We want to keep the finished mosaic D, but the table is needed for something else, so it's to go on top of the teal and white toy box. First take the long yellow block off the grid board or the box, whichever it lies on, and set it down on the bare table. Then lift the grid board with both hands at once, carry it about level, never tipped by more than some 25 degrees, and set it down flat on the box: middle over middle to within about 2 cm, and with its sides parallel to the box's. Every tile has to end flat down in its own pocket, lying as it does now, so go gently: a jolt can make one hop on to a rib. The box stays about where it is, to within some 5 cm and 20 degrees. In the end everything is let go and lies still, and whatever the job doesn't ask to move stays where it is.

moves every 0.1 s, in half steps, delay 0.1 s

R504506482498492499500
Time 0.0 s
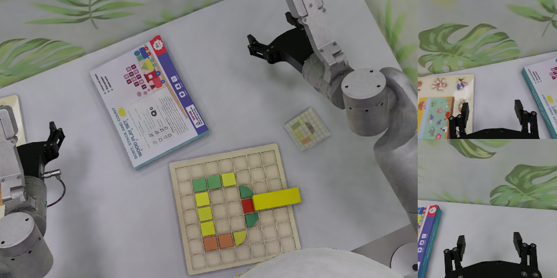C576 R527710352458556571585497553072e602703246 L424715304477560576596503527071e451703182

R508514467496484499500
R518528438496470494500
R523538417494460494500e624420478
R533550399491454488500e633396479
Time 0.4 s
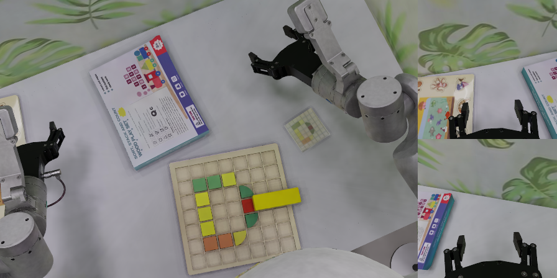C576 R528713343446558562575499566072e613696244 L424715304477560576596503527071e451703182

R536554392492450487500
R535556387492450487500
R535556387492450487500
R534556385493448485500
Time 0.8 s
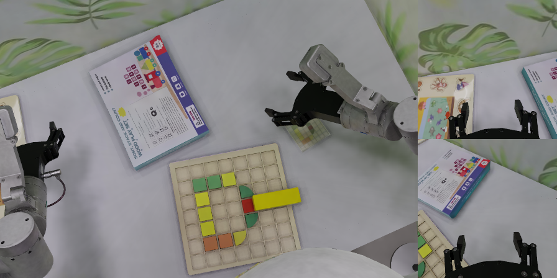C576 R533722318430564533542498591072e636674241 L424715304477560576596503527071e451703182

R535556387493448485500
R534554387494450487500
R533552389496450486500
R529548400496456488500
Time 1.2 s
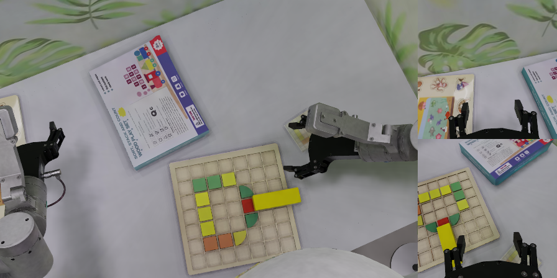C576 R539732296429571505505498600072e643660243 L424715304477560576596503527071e451703182

R525540411495460490500
R519530435496472492500
R513520456498480493500
R506510477499490497500
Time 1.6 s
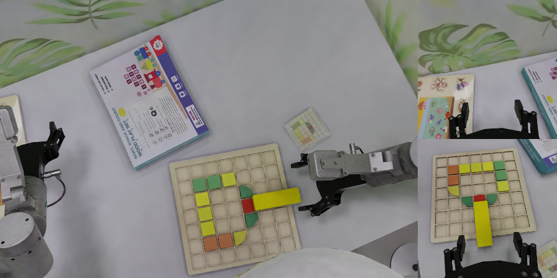C576 R542737284433574490485499599072e645654246 L424715304477560576596503527071e451703182

R501504490
R501504496
R503504497
hold
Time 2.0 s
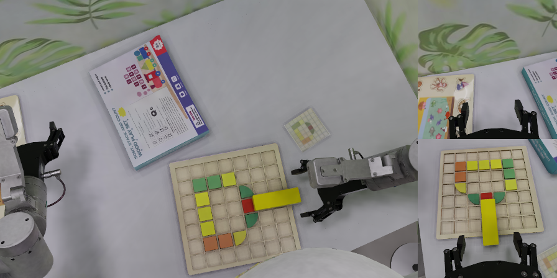C576 R542738282434574488482500598072e645653247 L424715304477560576596503527071e451703182

hold
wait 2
R493510502500500500483
R487520502500500500483
R474534501500498500488
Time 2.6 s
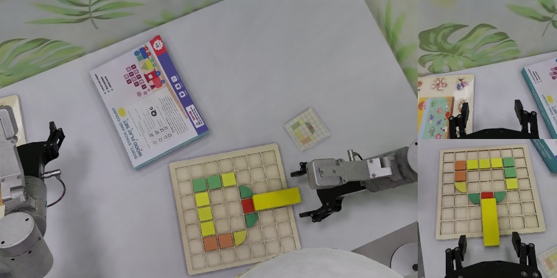C576 R542740281434574488482500598064e644654248 L424715304477560576596503527071e451703182

R465544503
R462540506
R458534506
R467524503
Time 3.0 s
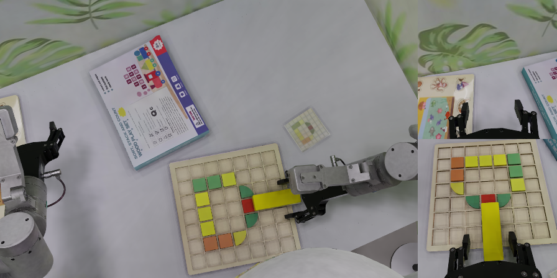C576 R536749280435575487481501598058e641662251 L424715304477560576596503527071e451703182

R476514502
R489508502500498500460
R496502501500498500460
R499500502502500501470
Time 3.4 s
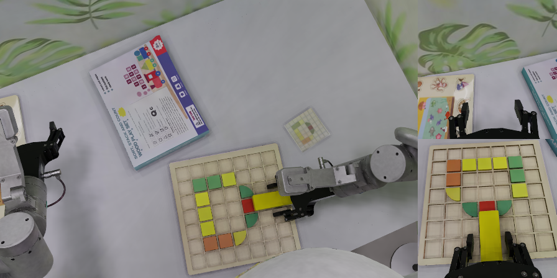C576 R532752281434574487481500598030e639668251 L424715304477560576596503527071e451703182

R498500499500500500488
R500500500501500498488
R500500500501500498488
R498490499
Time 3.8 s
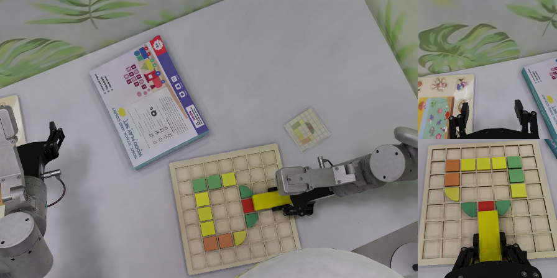C576 R532752281435575487481500598030e639668251 L424715304477560576596503527071e451703182

R501482498
R500466500
R502458501
R500472500
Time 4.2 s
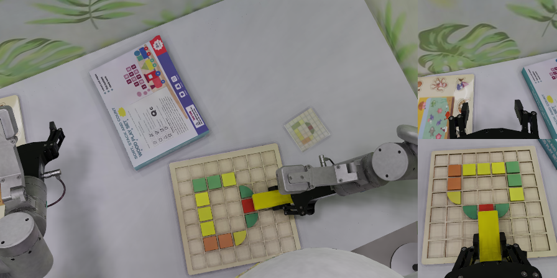C576 R532747281434575488481500598030e640666252 L424715304477560576596503527071e451703182

R503492499
hold
hold
hold
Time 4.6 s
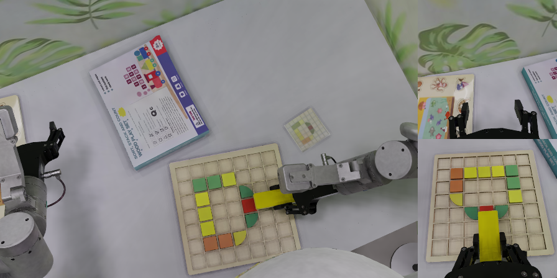C576 R532745281435575488481500598030e641663252 L424715304477560576596503527071e451703182

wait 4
R514500507500510500490
R528500516500518500490
R555504524498532499490
R575504533498544499490
R593510531496550499490
